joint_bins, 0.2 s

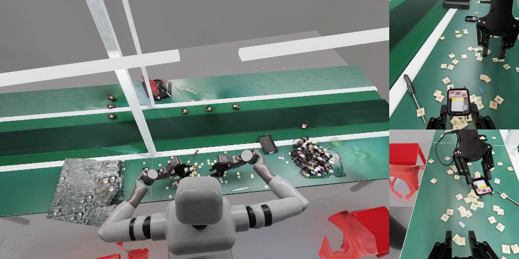R joints 22 59 -37 -103 26 10 64, 340 -111 79, -4 80 -59, 100 5 1, 26. L joints -9 45 33 -111 -24 23 -38, 379 28 71, 27 -84 -47, -95 -30 -2, 38. Camera -179 17 1318, 57 -3 -82, -9 -100 -2

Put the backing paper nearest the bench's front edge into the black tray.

112 144 125 131 135 95 128 98 184 139 91 103 117 127 171 99
